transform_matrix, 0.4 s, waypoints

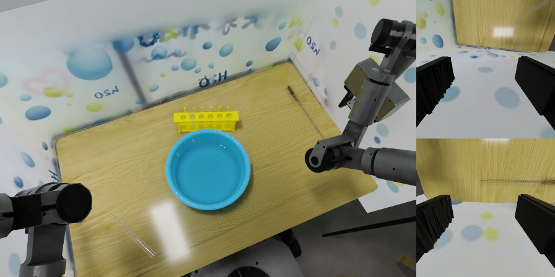R 354 -457 195, -2 -3 -100, 100 3 -2, 72. L 403 420 447, 28 4 -96, -96 -1 -28, 72. Camera 164 99 891, 38 -16 -91, -40 -92 0
right matrix: -0.035 0.999 -0.023 0.354 0.999 0.034 -0.031 -0.457 -0.031 -0.024 -0.999 0.195; gripper: 0.072
left matrix: 0.022 -0.960 0.279 0.403 -0.999 -0.012 0.036 0.420 -0.031 -0.279 -0.960 0.447; gripper: 0.072

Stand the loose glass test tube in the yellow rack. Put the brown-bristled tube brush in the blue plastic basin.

right matrix: -0.149 0.989 -0.012 0.365 0.988 0.148 -0.051 -0.456 -0.049 -0.020 -0.999 0.189; gripper: 0.063
left matrix: -0.036 -0.959 0.282 0.409 -0.995 0.061 0.081 0.412 -0.095 -0.278 -0.956 0.418; gripper: 0.063
